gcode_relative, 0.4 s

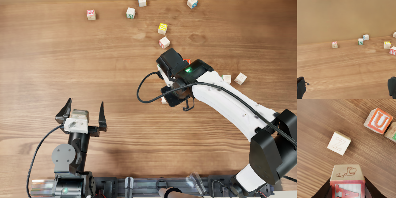R 292 -47 100, 14 6 -99, 49 -87 2, 29. L 243 232 181, 99 -11 -8, -12 -99 -7, 94. Camera 21 46 902, 31 0 -95, -2 -100 0

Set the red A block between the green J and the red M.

T1 G91 G1 X54.5 Y-6.9 Z2.1 A-0.2 B0.3 C15.6 S19.0
